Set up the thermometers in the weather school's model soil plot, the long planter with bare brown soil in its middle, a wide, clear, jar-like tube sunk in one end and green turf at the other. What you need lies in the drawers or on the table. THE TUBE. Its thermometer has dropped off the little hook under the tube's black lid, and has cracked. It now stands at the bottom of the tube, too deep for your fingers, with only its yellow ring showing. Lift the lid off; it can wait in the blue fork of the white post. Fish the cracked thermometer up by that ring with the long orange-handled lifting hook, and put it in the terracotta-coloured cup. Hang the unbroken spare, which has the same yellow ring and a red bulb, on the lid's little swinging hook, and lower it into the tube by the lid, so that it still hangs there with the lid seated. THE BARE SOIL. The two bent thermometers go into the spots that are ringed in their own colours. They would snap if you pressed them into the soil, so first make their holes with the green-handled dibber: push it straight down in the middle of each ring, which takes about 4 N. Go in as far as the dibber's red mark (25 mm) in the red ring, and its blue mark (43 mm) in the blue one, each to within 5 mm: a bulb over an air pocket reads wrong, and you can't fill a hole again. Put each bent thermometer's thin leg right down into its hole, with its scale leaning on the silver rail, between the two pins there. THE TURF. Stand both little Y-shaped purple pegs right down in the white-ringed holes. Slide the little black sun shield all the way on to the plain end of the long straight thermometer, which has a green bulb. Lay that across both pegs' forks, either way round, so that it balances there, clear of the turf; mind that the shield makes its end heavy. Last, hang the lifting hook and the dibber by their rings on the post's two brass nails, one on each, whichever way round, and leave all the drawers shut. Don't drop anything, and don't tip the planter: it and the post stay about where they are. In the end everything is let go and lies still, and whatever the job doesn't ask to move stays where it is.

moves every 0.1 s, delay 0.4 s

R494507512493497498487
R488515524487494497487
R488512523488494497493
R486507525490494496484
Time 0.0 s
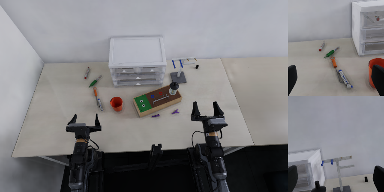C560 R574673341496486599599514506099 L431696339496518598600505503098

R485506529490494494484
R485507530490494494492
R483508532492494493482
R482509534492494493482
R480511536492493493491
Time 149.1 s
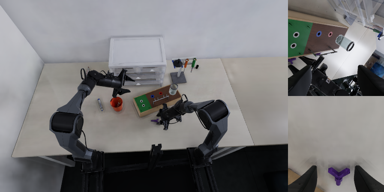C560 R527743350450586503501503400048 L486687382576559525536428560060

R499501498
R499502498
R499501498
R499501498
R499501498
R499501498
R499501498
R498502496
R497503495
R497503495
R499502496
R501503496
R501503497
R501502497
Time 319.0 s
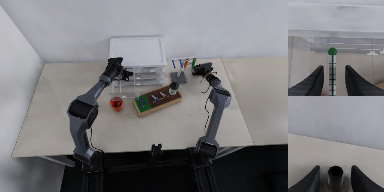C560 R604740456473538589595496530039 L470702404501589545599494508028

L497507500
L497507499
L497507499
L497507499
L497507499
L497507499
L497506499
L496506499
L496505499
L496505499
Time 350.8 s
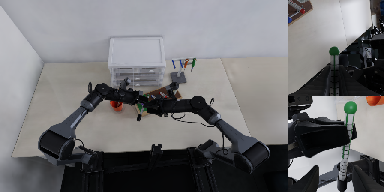C560 R506669338407535505535593492043 L507672349588546510547413485010

R496504475496491500500 L500499503
R496504475496491500500 L500499502
R496504475496491500500 L500499503
R496504475496491500500 L500499503
R496504475496491500500 L500499503
R496504475496491500500 L500499502
R496503479496492500500 L500499503
R497502486498494500500 L500499502
R499501493499497500500 L500499502
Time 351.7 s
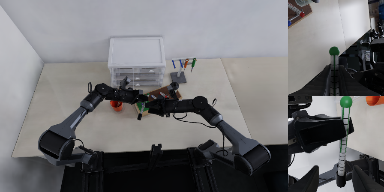C560 R507669337407536504535593492043 L507672350589545512546413486010

R499501496 L500499502
R499501497 L500499502
R499500497 L500499502
R499500497 L500499502
R499500497
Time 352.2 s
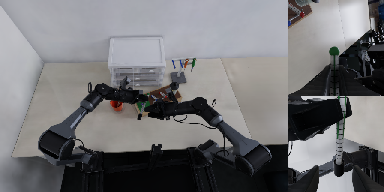C560 R507669332407536498536593491043 L507672350589545512546412486010

R499500497
R499500497
R500500497
R500500498
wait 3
L491491504500495501500
L482481508499489501500
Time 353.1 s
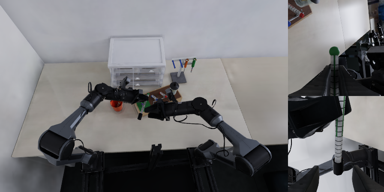C560 R506669332407536497536593491043 L507671350589545512546412486010

L474473511499485501500
L470470512499484501500
R493506506507502497496 L470471512499483501500
R486512513514503494500 L470472511499484501500
R482516521520505492492 L470473510499484501500
R480519527522507491494 L470472510499484502500
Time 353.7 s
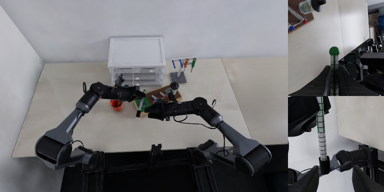C560 R506669331407536496536593491043 L502665353587545521547412493010

R480519528522508490491 L470473508498484502500
R481517528522507490494 L470473508498484502500
R481515528523507490492 L469474508498484502500
R481514528523507489495 L469474509498484502500
R481513526523507489492 L479483505498489502500
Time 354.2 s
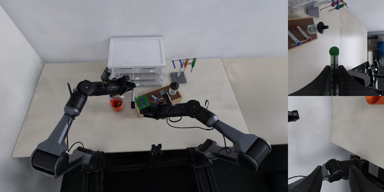C560 R500674333410542505543590508033 L490652359579545541547412506010

R482513526523506489494 L488493501499494502500
R483512526524506489492 L494500498
R483512525523506489495 L496502498
R483511524523507489494 L497502498
R484510524522507489500 L497501498
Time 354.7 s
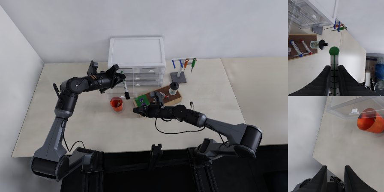C560 R492681340417550524556578529020 L480642363569546555545412517010

R484509524523506488495 L497502498
R485508523523506488500 L497501498
R485509522523507488500 L497501498
R486509522522507489500 L497501498
R486508521523507489500 L497501498
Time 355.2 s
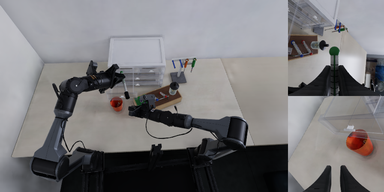C560 R484688345427552544568557546009 L480642363569547555545413518010

R486506520523507489500 L497501498
R490502515517505492500 L497501498
R492500514515505493500 L498501499
R492500513515505494500
R492501513515505494500
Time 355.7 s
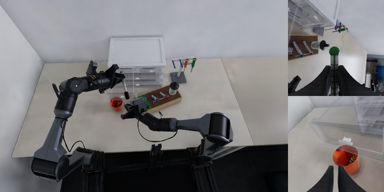C560 R477695351438548562578530554005 L479642363568547555545413518010

R494500510511504495500
R495498509510503496500
R495498509510503496500
R495499509511504496500
R494499509512504496500
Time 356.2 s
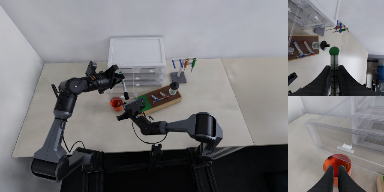C560 R474698354446542573583513554005 L479642362568548556546413518010

R494499508511504496500
R495497507509503497500
R497495505506502499500
R499495504504501500500
R499495504504501500500
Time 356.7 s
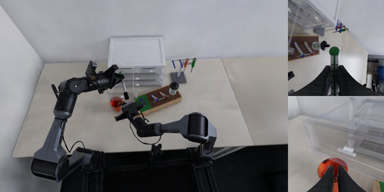C560 R471700356451537579585502552005 L479642362568548556546413518010

R499495503504501500500
R500495503503501500500
R500495503503502500500
R500495503503502500500
R500495503503501500500
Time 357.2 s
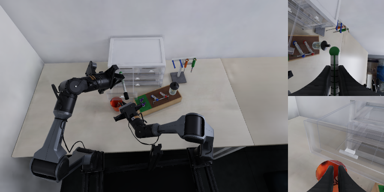C560 R470701356452535580585498552005 L479642362568548556546413518010

R500496504503502501500
R500496504503502501500
R500496504503502501500
R500496504503502501500
R500495503
R500494507503501501500
R500494512503501501500
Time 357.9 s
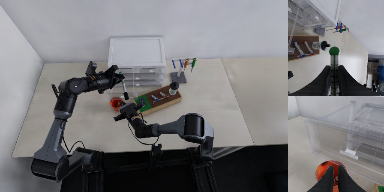C560 R470700356452534581585497552005 L479642362568548556546413518010

R499493514503501501500
R500493517502502501500
R499495518
R499497518
R499498521
R499498523
R500498532
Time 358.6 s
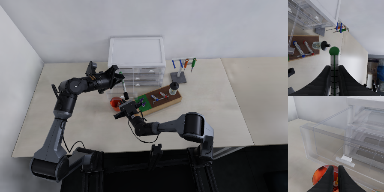C560 R470699359452533581586498551005 L479642362568548556546413518010

R501498540
R501497546503501500500
R502497549
R502497549
R502497549
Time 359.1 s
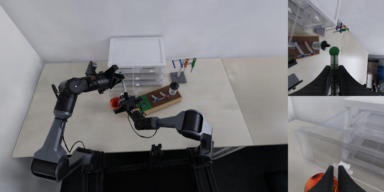C560 R470699367452533581586497552005 L479642362568548556546413518010

R502497549
R502497547
R502497533
R502497529
R502497527
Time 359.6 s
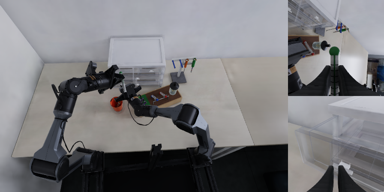C560 R469699385452533581586497552005 L479642362568548556546413518010

R502497523
R503498521
R503498520
R503498516
R503497516
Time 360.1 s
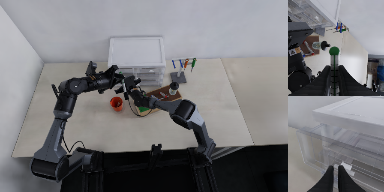C560 R468699397452533581585498552005 L479642362568548556546413518010

R503498515
R503498516
R504498516503501499500
R504498516503501499500
R504497516
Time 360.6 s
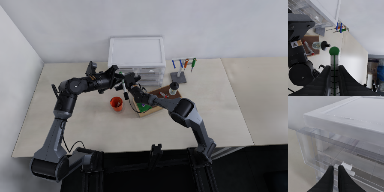C560 R468699402451533581585498552005 L479642362568548556546413518010

R504497514
R504498511
R504498509
R503498508
R504498507
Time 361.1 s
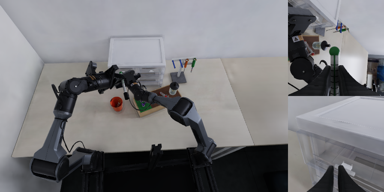C560 R468699406451533581585498552005 L479642362568548556546413518010

R504498507
R504498507
R504498507
R504498507
R504498507
R504498506
R503498505
R503498505
R503498505
R503498504
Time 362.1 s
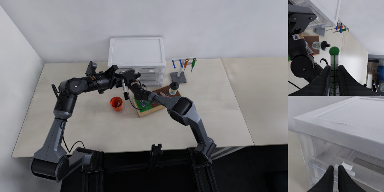C560 R468699407451532581585497552005 L479642362568548556546413518010

R504498504
R504498504
R504498504
R504498504
R504498504
R503498504
R503497490501502501508
R502495476500502501508
R503494464500502500512
R500490455500500501508
R504491452500499499507
R512494454499498498500
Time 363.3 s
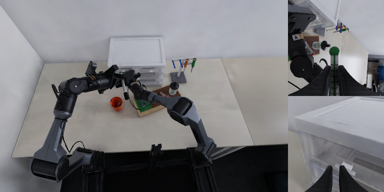C560 R469699406452532582585496552010 L479642362568548556546413518010

R515497461498498498500
R521500466498498497506
R525502467497498497506
R528504465497497496500
R519502473498497497500
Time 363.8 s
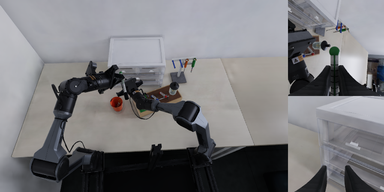C560 R472698390452535581585494553022 L479642362568548556546413518010

R519502473499497497505
R521503470499496497505
R526505465498495497500
R519502473498496498500
R519502473499496498505
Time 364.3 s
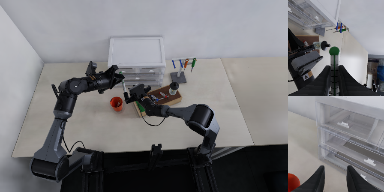C560 R484699380453541579583490554029 L479642362568548556546413518010

R521503469498496498505
R526507464498495497500
R518505472498496498500
R519505472498496499500 L504511504499500504500
R522505469498495499500 L507522509498499508500
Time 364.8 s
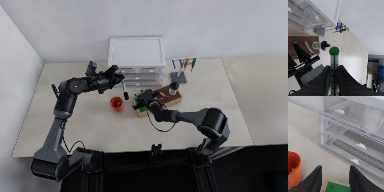C560 R494700371453544576581487558036 L479642362568548556546413518010

R527508464498494498500 L510530513497498510500
R519507472498495499500 L508525513497497507500
R519507472499495499500 L509525514498497507500
R522507469499495500500 L510526515498497508500
R527508465499494500500 L512531517498496510500
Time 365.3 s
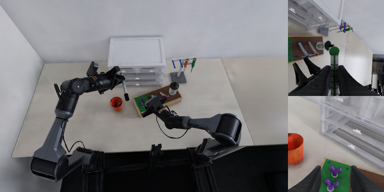C560 R505702361451547573578486561037 L480646363565552555551416518010

R520506473499495500500 L509524514498497508500
R509503484499497500500 L510527514498497509500
R501502491 L512531516498497510500
R499502494 L513531516498496510500
R500502495 L514534517498496511500
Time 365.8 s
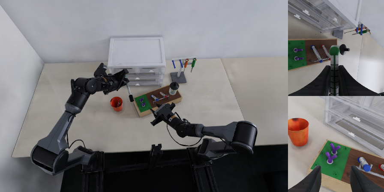C560 R516704350448548570574485565037 L483657368556563554561425523010

R500502495 L515536517498496512500
R500502495 L514532516499497511500
R500502495 L514531518499497511500
R500502495 L515531519500497511500
R500502495 L515528517500497510500
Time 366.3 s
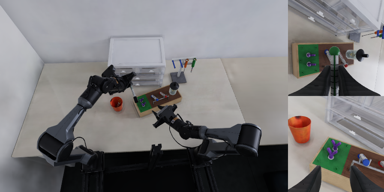C560 R518704348447548570573485566037 L487671373544573552572437529010

R500502495 L516530517499497511500
R500502495 L516531518499497511500
R500503496 L514528515499497510500
R500503497 L511529512498497510500
R500502498 L510529511498498509500
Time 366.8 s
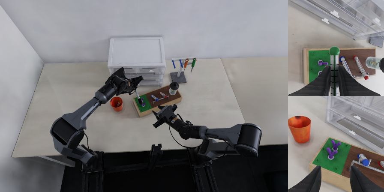C560 R518704348447548570573485567037 L492687379528582550581452534010

L509527510499498507500
L507525509500498505500
L506522508500499503500
L506520508
L507519507
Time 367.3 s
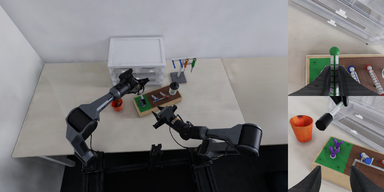C560 R517704347446548569573486567037 L496700385514587547586465538010

L505518507
L503516506
L503511504
L503509503
L502509504
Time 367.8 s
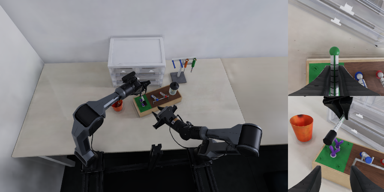C560 R518705347446549569573486567037 L497709387510588546587469539010

L502511504
L501512504
L501512504
L501509504
L501505503
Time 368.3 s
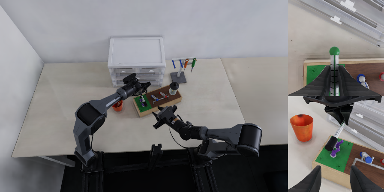C560 R518705347446549569573486567037 L498713388511588546587469538010

L501503503
L500503502
L501503502
L501502502
L501502502
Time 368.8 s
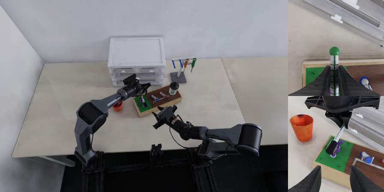C560 R518705347446549569573486567037 L498716388511588546587469538010

L501502502
L501502502
L501502502
L501502502
L501502502
L500502501
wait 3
L499505501
L499510501
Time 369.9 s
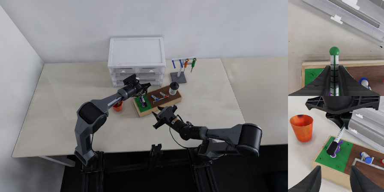C560 R518705347446549569573486567037 L498716388511588547587469538010

L499509501
L499509501
L500508501
L500506500
L500507500
L500507500
L500508500
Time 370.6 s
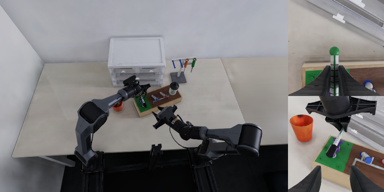C560 R518705347446549569573486567037 L498719389511588547587469538010

L500508500
L500505500
L500502500
hold
hold
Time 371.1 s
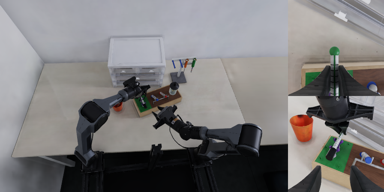C560 R518705347446549569573486567037 L498722389511588547587469538010

hold
L500500501500500501523
L500500500500500501523
L500495498500500501514
L500489495
L498483492
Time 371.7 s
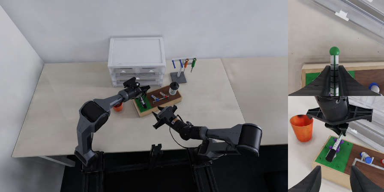C560 R518705347446549569573486567037 L498723389511588547587469539014

L497478490
L498471483
L499467476
L499464468499500500514
L498464462498500500514
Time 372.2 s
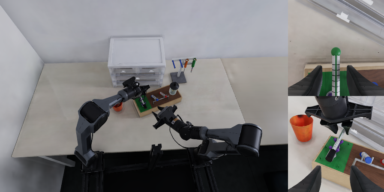C560 R518705347446549569573486567037 L497721388510587548587469539031

L498465459498500500512
L498466458498500501506
L498477470
L498489482
L498497492
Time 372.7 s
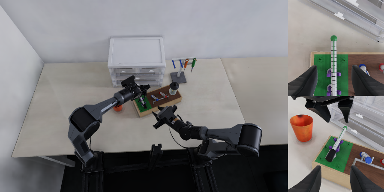C560 R518705347446549569573486567037 L497707379511587549587468538046

L499498494
L499498495
L499498495
L500498495
L500498495
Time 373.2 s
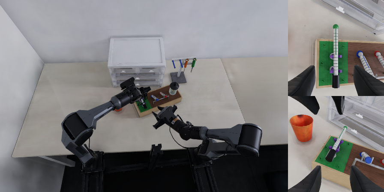C560 R518705347446549569573486567037 L497700372510587548587469538050

L500498495
L500498495
L500498495
L500498496
L500498497
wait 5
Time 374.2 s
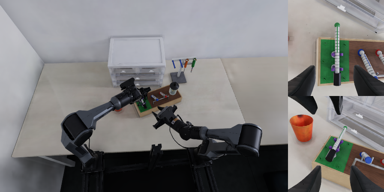C560 R518705347446549569573486567037 L496700371510587548587469539050

hold
hold
hold
hold
hold
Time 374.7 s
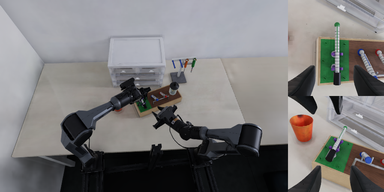C560 R518705347446549569573486567037 L496700370510588547587469539050

hold
hold
hold
hold
hold
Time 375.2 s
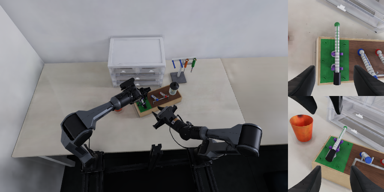C560 R518705347446549569573486567037 L496700370510588547587469539050

done
